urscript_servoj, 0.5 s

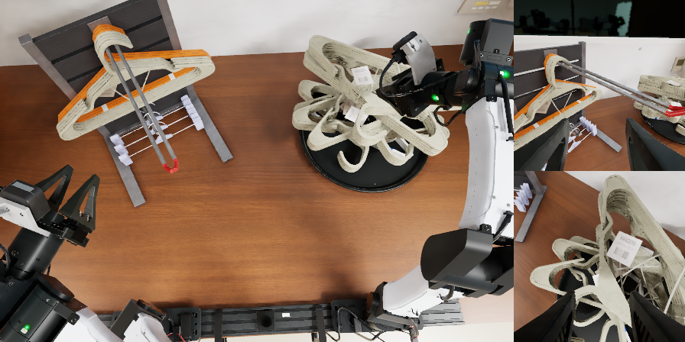R joints -15 101 107 -65 -34 -42, 429 -268 297, 56 43 -71, 60 -80 -2, 45. L joints 56 41 54 -27 78 10, 224 280 394, 92 -39 -6, -39 -92 7, 47. Camera 24 13 900, 36 -1 -93, -5 -100 -1
servoj([-0.2535, 1.7669, 1.8595, -1.1257, -0.5939, -0.7350]) # right
rq_move(133) # right
servoj([0.9733, 0.7153, 0.9343, -0.4777, 1.3567, 0.1805]) # left
rq_move(128) # left

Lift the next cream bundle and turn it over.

servoj([-0.1795, 1.8187, 1.7604, -0.9346, -0.5540, -0.6641]) # right
rq_move(132) # right
rq_move(130) # left
